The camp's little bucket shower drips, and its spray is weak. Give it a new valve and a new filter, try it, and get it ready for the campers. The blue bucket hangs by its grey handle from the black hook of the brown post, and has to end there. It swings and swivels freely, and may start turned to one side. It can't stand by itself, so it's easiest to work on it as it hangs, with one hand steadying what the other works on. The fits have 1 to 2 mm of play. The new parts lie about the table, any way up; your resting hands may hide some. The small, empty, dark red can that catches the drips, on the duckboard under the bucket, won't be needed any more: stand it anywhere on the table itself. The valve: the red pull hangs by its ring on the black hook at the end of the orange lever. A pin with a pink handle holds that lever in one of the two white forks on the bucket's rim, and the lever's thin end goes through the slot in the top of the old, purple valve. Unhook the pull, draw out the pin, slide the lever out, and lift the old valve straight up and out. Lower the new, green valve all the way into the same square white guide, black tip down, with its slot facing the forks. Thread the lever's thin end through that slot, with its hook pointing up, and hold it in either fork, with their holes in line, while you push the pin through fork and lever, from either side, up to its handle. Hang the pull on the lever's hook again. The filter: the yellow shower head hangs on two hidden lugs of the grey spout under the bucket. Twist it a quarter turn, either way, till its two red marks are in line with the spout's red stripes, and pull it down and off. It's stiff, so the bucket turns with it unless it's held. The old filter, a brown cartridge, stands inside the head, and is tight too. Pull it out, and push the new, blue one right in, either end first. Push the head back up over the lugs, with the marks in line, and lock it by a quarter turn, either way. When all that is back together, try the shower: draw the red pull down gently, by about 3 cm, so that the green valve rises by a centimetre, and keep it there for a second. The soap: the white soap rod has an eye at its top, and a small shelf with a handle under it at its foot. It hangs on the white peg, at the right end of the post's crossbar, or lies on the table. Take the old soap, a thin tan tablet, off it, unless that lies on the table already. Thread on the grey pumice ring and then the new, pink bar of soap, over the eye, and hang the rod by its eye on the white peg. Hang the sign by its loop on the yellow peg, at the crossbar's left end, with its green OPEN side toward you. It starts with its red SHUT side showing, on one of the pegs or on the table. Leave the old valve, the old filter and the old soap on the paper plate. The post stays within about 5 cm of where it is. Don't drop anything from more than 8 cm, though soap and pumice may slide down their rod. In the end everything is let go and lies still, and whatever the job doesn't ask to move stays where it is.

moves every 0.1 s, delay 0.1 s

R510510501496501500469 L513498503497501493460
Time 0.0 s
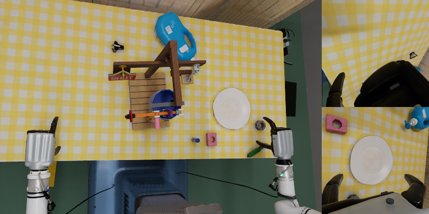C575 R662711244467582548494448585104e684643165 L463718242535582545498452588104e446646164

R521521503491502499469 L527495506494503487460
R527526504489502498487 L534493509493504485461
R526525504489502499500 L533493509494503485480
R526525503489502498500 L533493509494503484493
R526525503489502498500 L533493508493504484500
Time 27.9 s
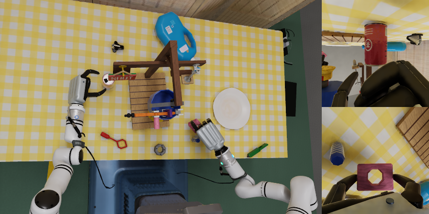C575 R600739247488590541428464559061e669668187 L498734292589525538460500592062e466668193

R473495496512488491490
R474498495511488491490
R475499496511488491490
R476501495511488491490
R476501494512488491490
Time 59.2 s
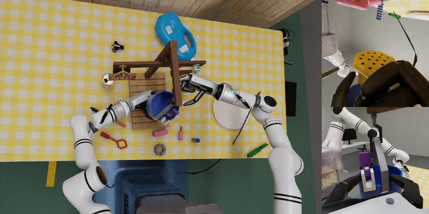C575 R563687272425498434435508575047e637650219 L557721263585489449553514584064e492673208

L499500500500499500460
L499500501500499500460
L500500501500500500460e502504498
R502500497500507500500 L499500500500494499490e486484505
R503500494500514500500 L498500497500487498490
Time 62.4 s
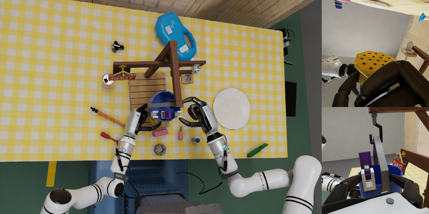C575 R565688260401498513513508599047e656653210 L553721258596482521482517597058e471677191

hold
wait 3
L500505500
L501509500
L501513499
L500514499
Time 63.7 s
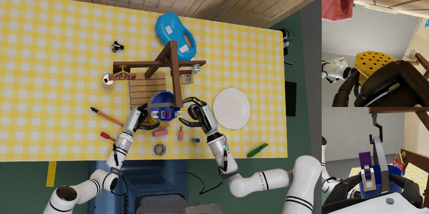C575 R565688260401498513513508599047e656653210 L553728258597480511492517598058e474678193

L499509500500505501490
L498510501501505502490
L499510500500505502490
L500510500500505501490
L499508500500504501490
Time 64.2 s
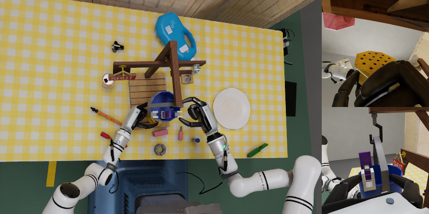C575 R565688260401498513513508599047e656653210 L553732258598481503500517599058e476677195

L499505500
L499503500
L499502500
L499502500
L499502500
L499502500
L499502500
L499502500
L499502500
L499502500
L499502500
hold
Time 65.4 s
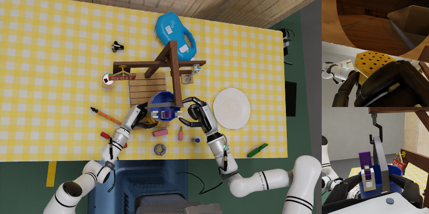C575 R565688260401498513513508599047e656653210 L553733258598482500503517599058e477677196

hold
hold
R500500500500500500525
R500500500500500500525
R500500500500500500512
R500500500500500500505
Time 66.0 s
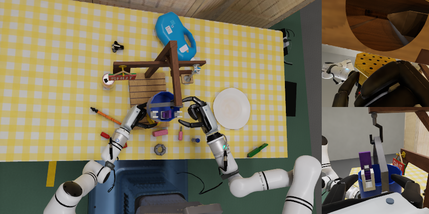C575 R565688260401498513513508599059e656653210 L553733258598482500503517599058e477677196

hold
hold
hold
R513503497500499499500 L507501492501505502490
R526505493501498498500 L514502485502511503490
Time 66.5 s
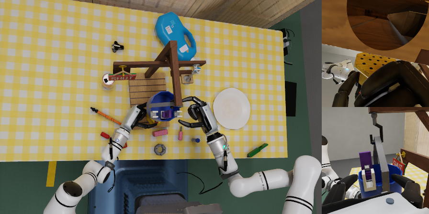C575 R566688260401498513513508599060e657653209 L554733258598482499504516599058e477677196

R523519490502495494500 L516502483501513503490
R511530485502491492500 L514502485501512503490
R505528487501492492500 L511501489501509502490
R505528488502492492500 L511501488501509502490
R503531487503490492500 L512500485501510501490
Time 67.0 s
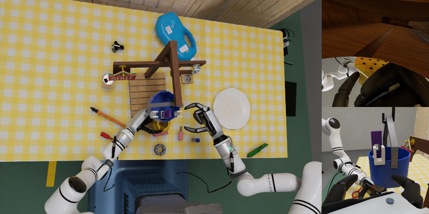C575 R573698254400508500501503600060e664651204 L561734250597486479523516596058e480675200

R503530488502491492500 L511499487501509501490
R502529487502491492500 L510498487500509499490
R503529487502491492500 L509496485499509498490
R503529487502492492500 L508497485500508498490
R502517493501496495500 L505498492500505499490
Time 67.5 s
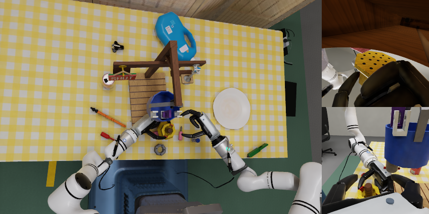C575 R574713248404522485485500599060e664653203 L566733243592484465538515591058e482674203

R502513494501496496500 L502500497
R502514494501496496500
R501515494501496496500
R501512495501496497500
R501510496500497497500
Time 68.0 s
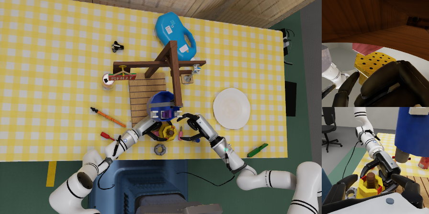C575 R575719245406528480479499598060e664654203 L567733242592484463539515591058e483674203

R501509497500498497500
R501508497501498498500
R501508497501497498500
R501508497500498498500
R501506498
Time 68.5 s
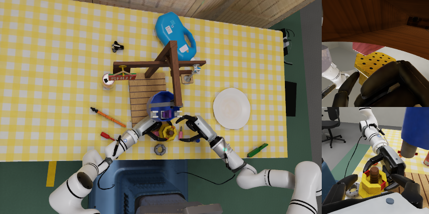C575 R575722243408531477475499597060e663655203 L567733242591484463539515591058e483674203

R500503499
hold
hold
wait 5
R493502498500499499477
R488504497500499499477
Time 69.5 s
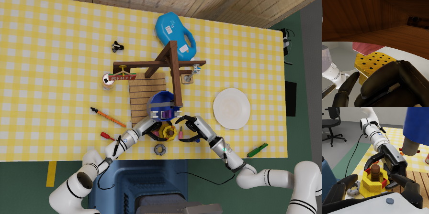C575 R574724243409533476474499597055e663656203 L567733242591484463539515591058e483674203

R487503496499499500491
R492501498
R494500499
R493501499
R492501499
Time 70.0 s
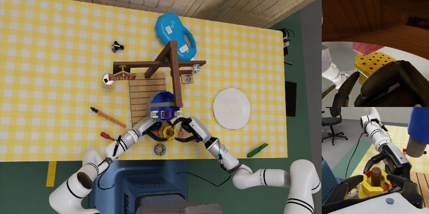C575 R570725241409533475473500596041e661658204 L567733242591484463539515591058e483674203

R492501499
R493501500
R494500500499500500500
R497499501
hold
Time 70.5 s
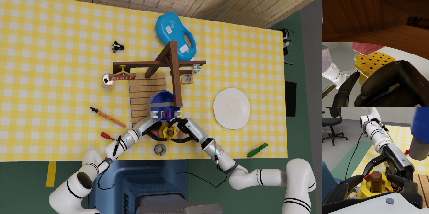C575 R567726241409533474473501596041e659659205 L567733242591484463539515591058e483674203

hold
hold
R500499500500500500460
R500499500500500500460
R500499500500500500486
